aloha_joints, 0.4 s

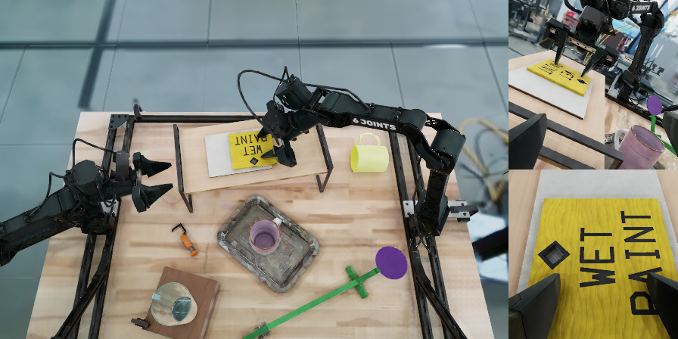R joints -30 109 83 -27 -28 -31, 185 -6 169, -12 71 -69, 99 17 0, 61. L joints 26 1 2 -3 12 -26, 75 236 210, 27 -96 -1, -86 -25 45, 81. Camera -312 4 1072, 43 1 -91, 1 -100 -1
[0.452, 0.018, 0.032, -0.049, 0.206, -0.455, 1.00, -0.524, 1.902, 1.448, -0.474, -0.486, -0.549, 0.75]

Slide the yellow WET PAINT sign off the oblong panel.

[0.452, 0.018, 0.032, -0.049, 0.206, -0.455, 1.00, -0.534, 1.886, 1.431, -0.490, -0.486, -0.564, 0.74]
